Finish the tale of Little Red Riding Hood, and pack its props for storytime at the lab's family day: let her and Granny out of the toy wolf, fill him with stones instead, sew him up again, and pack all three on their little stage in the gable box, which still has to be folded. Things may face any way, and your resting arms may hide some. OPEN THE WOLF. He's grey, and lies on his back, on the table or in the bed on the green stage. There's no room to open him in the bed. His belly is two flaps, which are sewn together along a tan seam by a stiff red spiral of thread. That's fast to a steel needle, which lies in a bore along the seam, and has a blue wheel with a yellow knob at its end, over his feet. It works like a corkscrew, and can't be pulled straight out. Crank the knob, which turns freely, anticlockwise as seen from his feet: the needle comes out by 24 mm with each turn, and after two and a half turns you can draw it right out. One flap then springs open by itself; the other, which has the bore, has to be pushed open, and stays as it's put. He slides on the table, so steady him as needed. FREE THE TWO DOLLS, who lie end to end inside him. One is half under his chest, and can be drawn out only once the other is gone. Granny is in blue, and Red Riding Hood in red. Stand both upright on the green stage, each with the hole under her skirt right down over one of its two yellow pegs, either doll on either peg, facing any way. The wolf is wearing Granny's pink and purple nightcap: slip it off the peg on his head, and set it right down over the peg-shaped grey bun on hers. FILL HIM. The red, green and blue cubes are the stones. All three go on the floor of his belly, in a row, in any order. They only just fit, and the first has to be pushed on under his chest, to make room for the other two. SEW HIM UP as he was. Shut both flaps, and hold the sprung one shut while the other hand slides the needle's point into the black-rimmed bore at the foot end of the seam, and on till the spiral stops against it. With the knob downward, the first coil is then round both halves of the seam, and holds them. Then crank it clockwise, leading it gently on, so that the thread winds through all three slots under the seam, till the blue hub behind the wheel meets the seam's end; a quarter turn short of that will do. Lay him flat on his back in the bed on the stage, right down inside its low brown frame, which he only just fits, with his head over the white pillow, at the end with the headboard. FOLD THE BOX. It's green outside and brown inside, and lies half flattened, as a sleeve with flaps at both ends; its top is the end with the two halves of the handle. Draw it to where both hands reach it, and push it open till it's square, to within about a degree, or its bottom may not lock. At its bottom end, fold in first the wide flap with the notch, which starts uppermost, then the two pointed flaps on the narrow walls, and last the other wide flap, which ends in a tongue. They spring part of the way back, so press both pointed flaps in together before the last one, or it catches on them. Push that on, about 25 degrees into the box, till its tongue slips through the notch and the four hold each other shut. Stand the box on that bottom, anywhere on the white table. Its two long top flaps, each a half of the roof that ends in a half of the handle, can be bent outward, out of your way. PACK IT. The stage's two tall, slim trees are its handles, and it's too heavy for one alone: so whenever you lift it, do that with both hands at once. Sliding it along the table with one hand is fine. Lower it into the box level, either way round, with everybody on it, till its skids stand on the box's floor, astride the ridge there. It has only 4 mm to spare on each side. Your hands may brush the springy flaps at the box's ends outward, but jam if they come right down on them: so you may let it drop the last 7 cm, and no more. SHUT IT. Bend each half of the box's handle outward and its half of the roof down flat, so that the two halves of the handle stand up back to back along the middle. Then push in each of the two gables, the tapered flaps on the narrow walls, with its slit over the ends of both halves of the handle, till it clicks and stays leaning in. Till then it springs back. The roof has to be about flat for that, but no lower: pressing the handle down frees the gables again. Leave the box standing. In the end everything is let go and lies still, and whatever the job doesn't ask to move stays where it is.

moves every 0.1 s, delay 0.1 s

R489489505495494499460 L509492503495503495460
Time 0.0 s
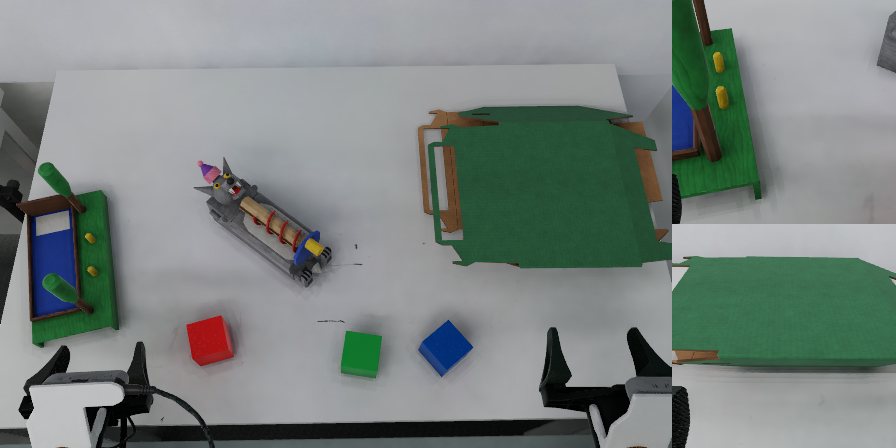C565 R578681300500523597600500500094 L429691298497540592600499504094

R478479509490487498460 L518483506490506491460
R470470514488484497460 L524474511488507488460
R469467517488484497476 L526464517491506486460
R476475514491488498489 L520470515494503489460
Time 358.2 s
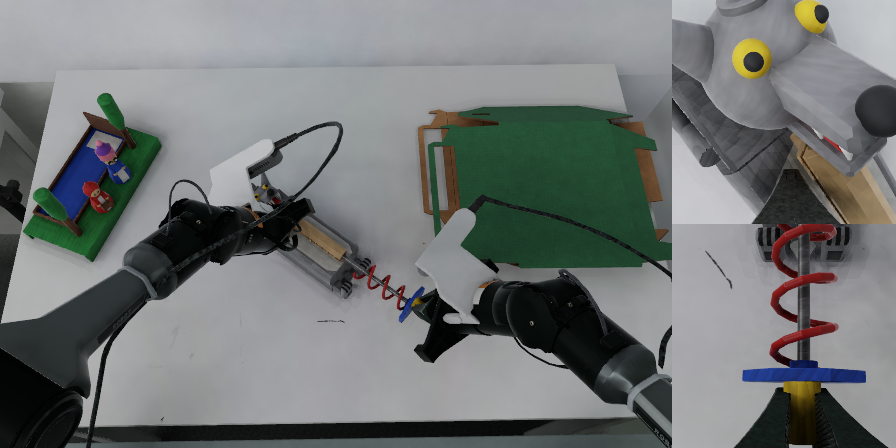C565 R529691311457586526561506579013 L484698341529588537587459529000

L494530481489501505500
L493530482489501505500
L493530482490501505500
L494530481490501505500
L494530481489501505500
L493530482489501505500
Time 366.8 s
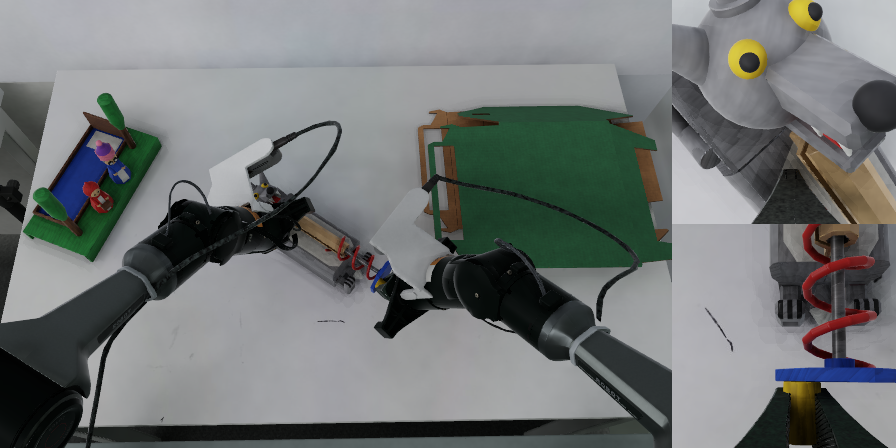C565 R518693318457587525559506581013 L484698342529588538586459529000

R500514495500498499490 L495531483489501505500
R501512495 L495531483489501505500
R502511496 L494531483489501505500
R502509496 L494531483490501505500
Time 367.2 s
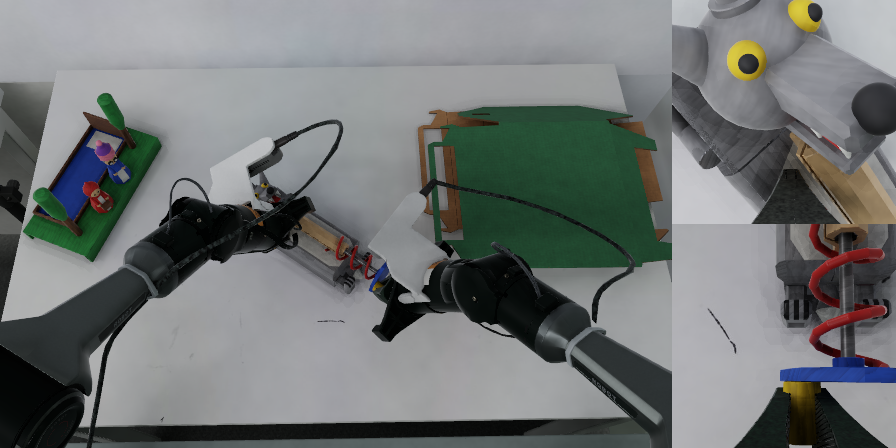C565 R517695318457587525558506581013 L484698342529588537586459529000

R502509497 L494531483490501505500
R502509497 L494531483490501505500
R503508497 L494531483490501505500
R502508497 L494531483490501505500
R502508497 L494531483490501505500
R503505497 L494531483490501505500
R504502498 L494531483490501505500
R505499500 L494531483490501505500
R506497502 L494531483490501505500
R507496505 L494531483490501505500
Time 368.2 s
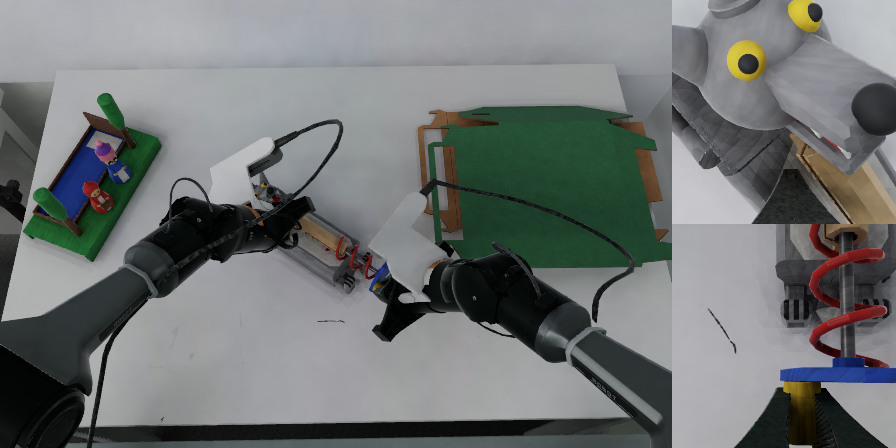C565 R517694318457587525558506581013 L484698342529588537586459529000

R508495507 L494531483490501505500
R509497509 L494531483490501505500
R510500509 L494531483490501505500
R510505508 L494531483490501505500
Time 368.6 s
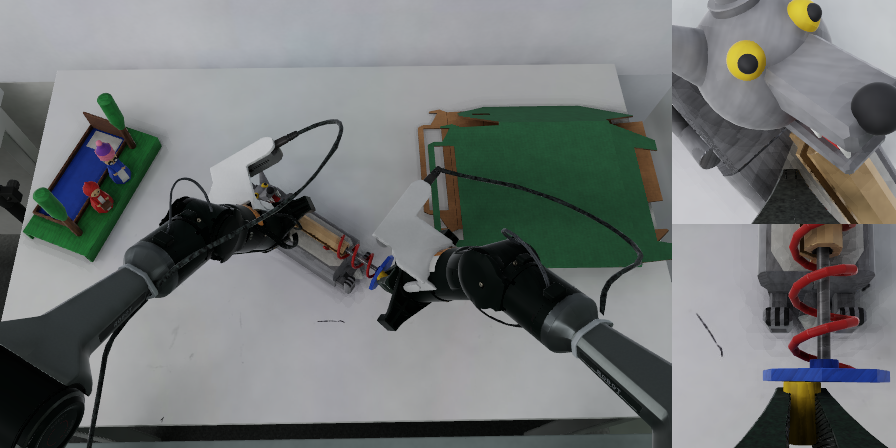C565 R519692321457586526558505581013 L484698342529588537586459529000

R508508505497498499490 L494531483490501505500
R506510503497498500490 L494531483490501505500
R504511501497498500490 L494531483490501505500
R502511499497498500490 L494531483490501505500
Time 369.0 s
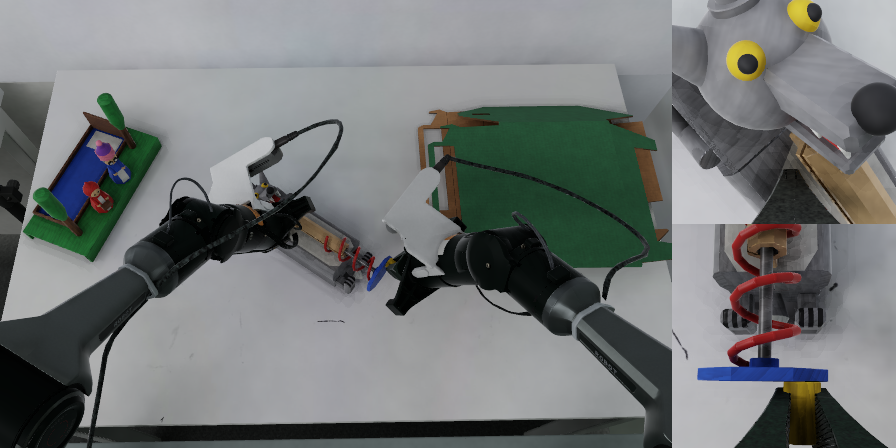C565 R522693326457587526559505581013 L484698342529588537586459529000

R502512499498497499490 L494531483490501505500
R501513498 L494531483490501505500
R500513497 L494531483490501505500
R499514494 L494531483490501505500
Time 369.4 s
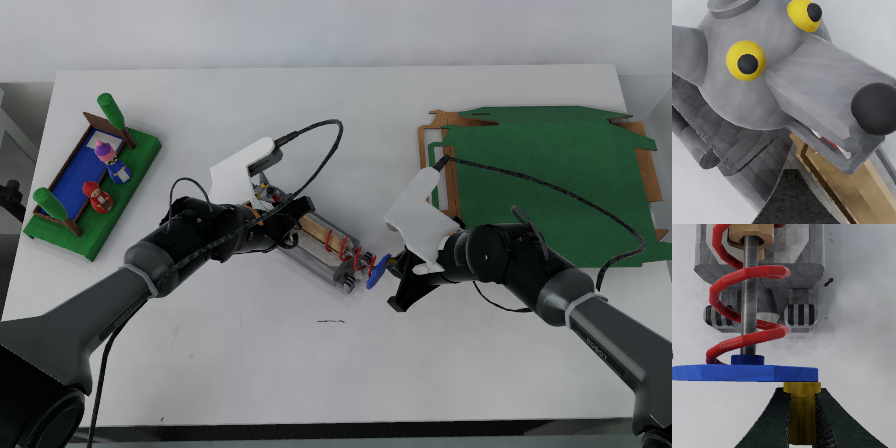C565 R522697327457587525558506581013 L484698342529588537586459529000

R499515492 L494531483490501505500
R497515490 L494531483490501505500
R496515489 L494531483490501505500
R495513488 L494531483490501505500
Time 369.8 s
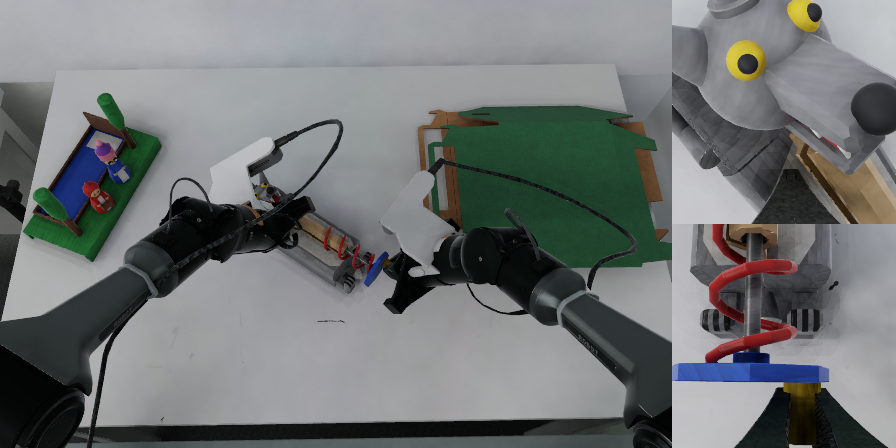C565 R521699328456586525558506582013 L484698342529588537586459529000

R494511487498500500490 L494531483490501505500
R493509486 L494531483490501505500
R493507486 L494531483490501505500
R493505487 L494531483490501505500
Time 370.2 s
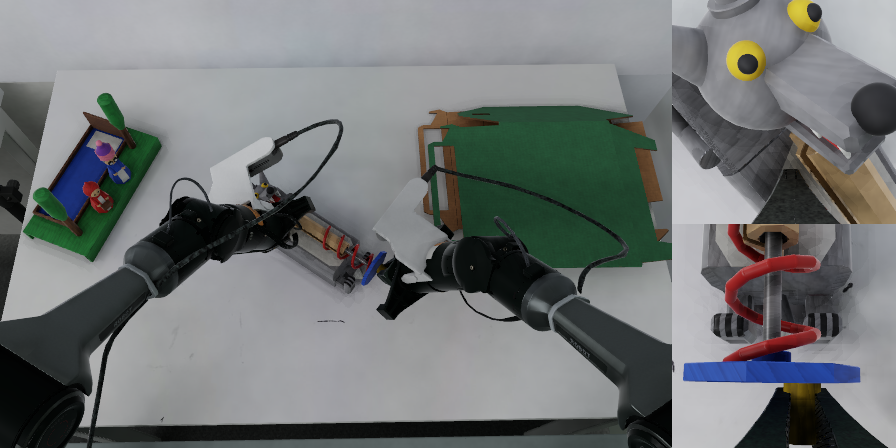C565 R519701326456586525558506581013 L484698342529588537586459529000

R493503488 L494531483490501505500
R493501488 L494531483490501505500
R493500489500499500490 L494531483490501505500
R495500490 L494531483490501505500
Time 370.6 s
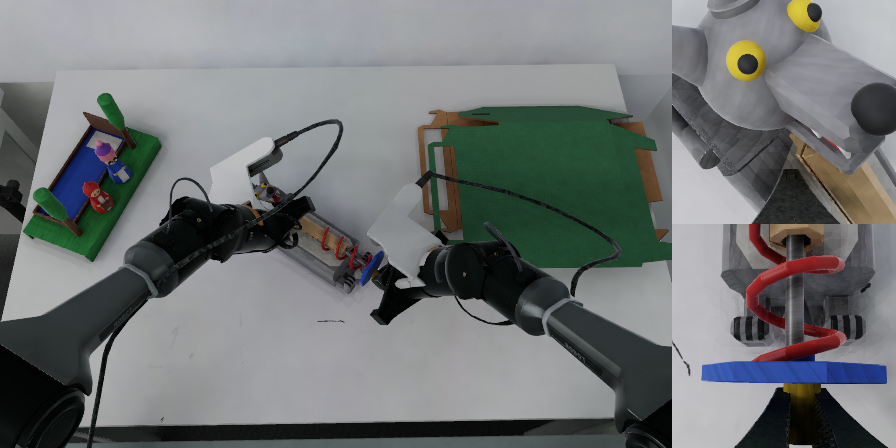C565 R517702325457587525559506581013 L484698342529588537586459529000

R496500492 L494531483490501505500
R497500493 L494531483490501505500
R498500493 L494531483490501505500
R498500493 L494531483490501505500
